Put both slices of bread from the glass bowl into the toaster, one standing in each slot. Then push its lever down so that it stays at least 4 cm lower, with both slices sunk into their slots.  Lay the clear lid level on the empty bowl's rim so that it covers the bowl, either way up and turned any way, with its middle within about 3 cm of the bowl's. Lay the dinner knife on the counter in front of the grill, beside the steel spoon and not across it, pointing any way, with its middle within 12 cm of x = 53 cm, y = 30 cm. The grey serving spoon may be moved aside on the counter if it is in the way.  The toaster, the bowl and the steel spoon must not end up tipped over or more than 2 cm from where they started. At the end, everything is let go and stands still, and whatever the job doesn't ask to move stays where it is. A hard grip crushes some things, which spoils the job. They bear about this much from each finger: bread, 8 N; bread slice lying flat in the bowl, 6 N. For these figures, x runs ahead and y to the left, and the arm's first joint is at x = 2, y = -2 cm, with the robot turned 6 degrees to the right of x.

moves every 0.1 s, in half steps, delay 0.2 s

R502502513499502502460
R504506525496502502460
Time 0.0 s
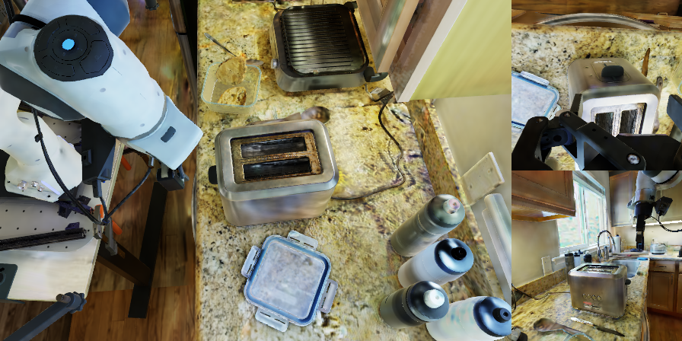C563 R466648333509597522486480597086e349569362

R508512562491506508460
R514518591487508511460
R519524624479512516470
R520528641476514518480
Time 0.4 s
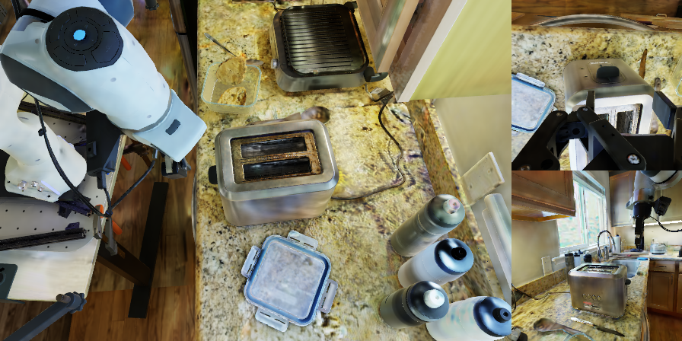C563 R468649343505598519489482598049e350569364

R523532649473514519490
R525534648471516518500
R526534647473516519500
R530532644473516519500
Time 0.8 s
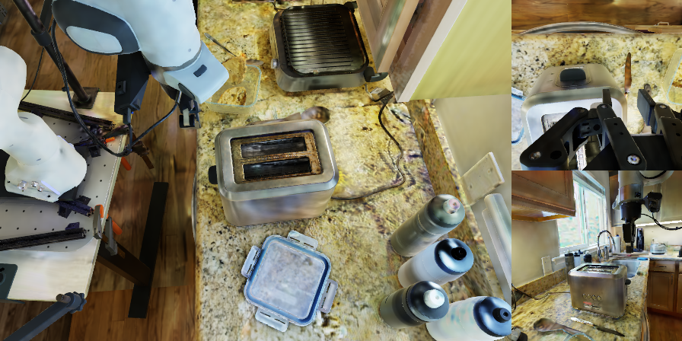C563 R470654368496600507496493600034e354568367

R535532640472516521500
R536532638473518523500
R537536639473516523500
R540542639475516523500
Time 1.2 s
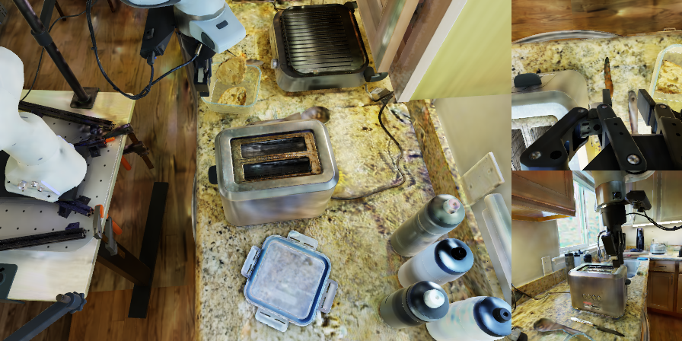C563 R473660392488599495503505600034e366569372

R543550638476514521500
R545558639479514520500
R547566638481512517500
R550572637482512515500
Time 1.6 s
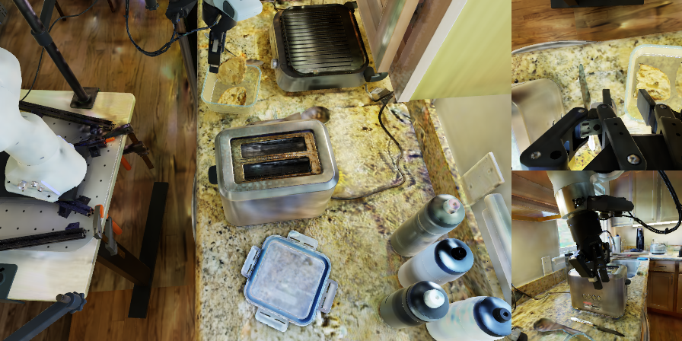C563 R476668411479597487507514599034e381572378

R551578636483510513500
R549582635483510513500
R548576625483510513500
R545570614484508512500
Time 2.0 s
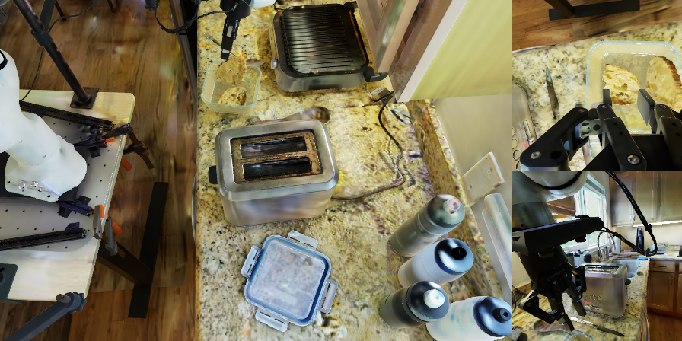C563 R481682435472594481510522597034e401582388

R541552586488508509500
R536534562490506506500
R528512532493504505500
R520496514494504503500
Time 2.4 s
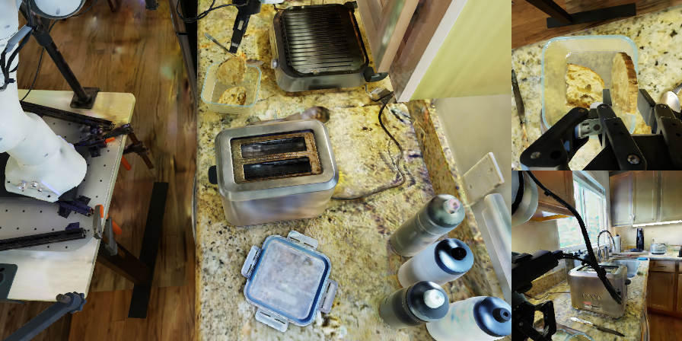C563 R484691448468592478511527596034e412592395

R514488504495504501500
R510486499
R506486497
R504490498
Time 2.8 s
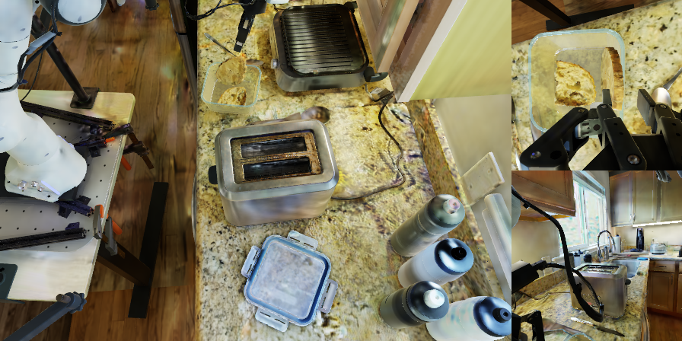C563 R486692450467592478512528595034e415597398

R504494498
hold
hold
hold
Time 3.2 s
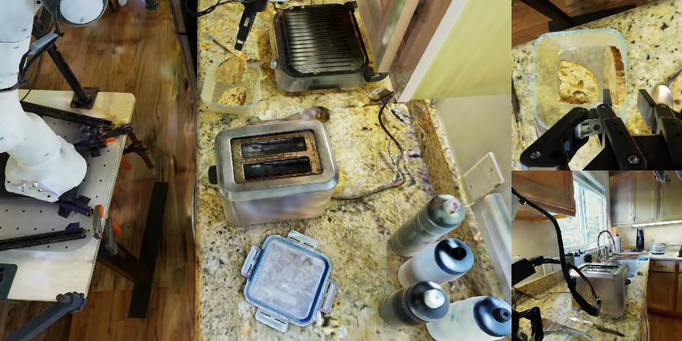C563 R487691449467591476513529595034e416597398

hold
hold
hold
hold
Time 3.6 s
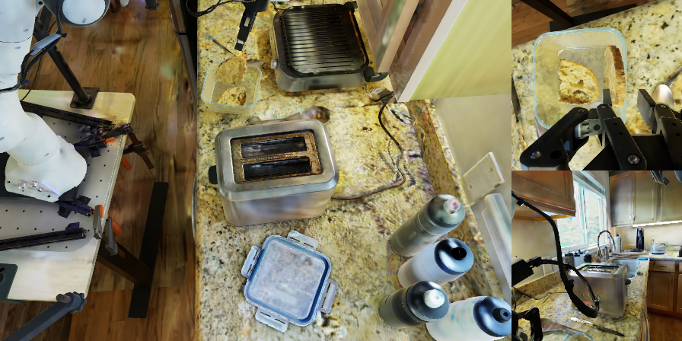C563 R487691449467591476513530595034e416598399

R497504498500498500500
R493510496500496500500
R488524493500492500500
R484538488500490500500
R478552485503488499500
R479560484504488498500
R479554484504490498500
R482544483504492498500
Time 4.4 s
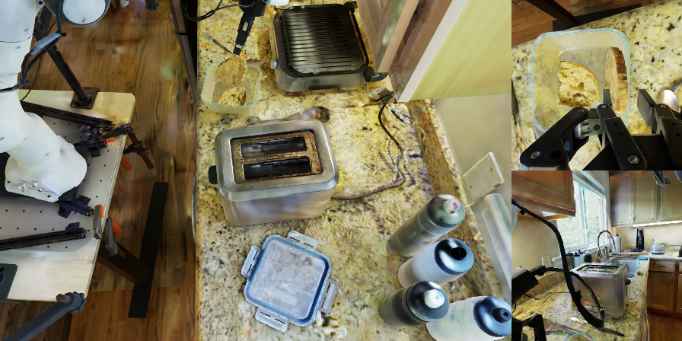C563 R485697448467591474510531595034e416598399

R486530485505494499500
R489520487505494499500
R494510487505496499500
R495504488505496499500
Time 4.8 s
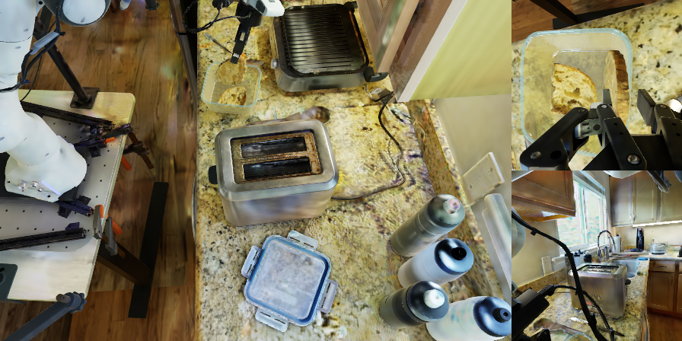C563 R482703447467590473508532595034e416598399

R497502489506496497474
R499502490506496497474
R496500491505496496478
R496500491504496498488
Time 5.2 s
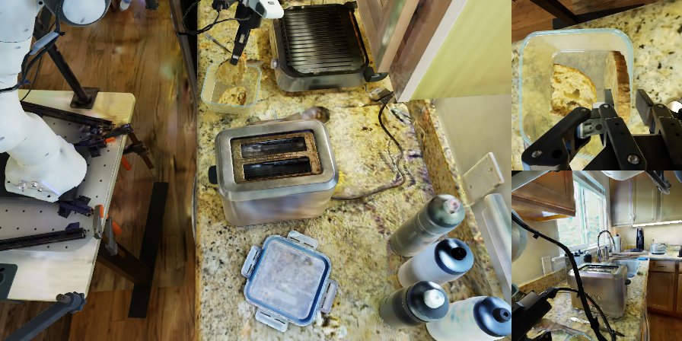C563 R483703447467590473508531595015e416598398

R494498490
R493498492
R494500494
R495502497
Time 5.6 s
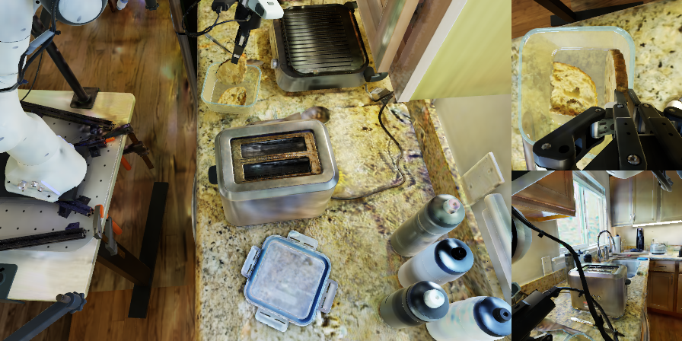C563 R483703446468591474507530595008e415596398

hold
hold
hold
hold
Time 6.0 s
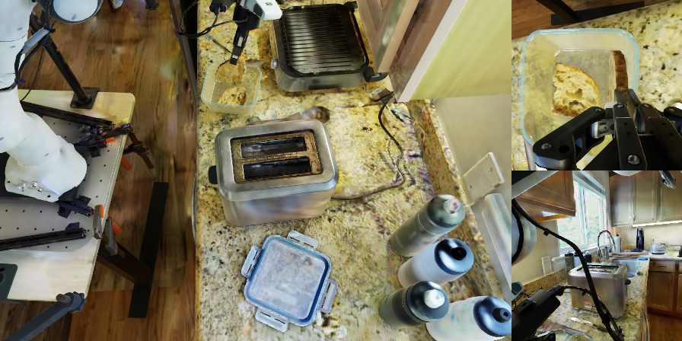C563 R482703446468591474507530595008e414595397

hold
hold
hold
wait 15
R500490500
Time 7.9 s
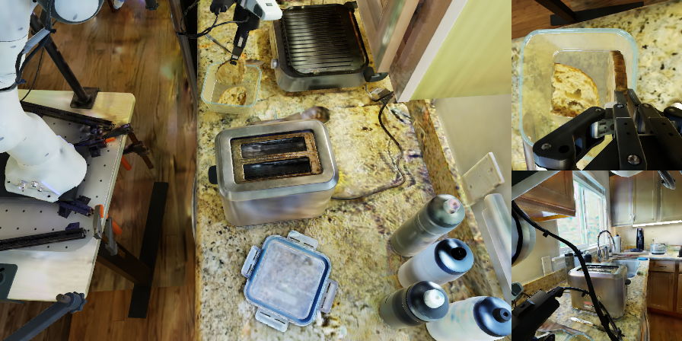C563 R482703446468591474507529595008e414596398

R500484500
R504458498503498499500
R508432493504496498500
R515396478508492493500
R519366463510490490500
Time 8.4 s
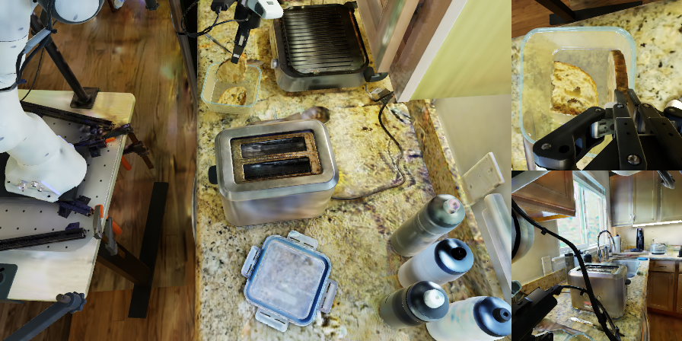C563 R483701447469592475507528596008e413595397

R524350435514488487500
R525348413515486486500
R523364388518484485500
R518384369518484485500
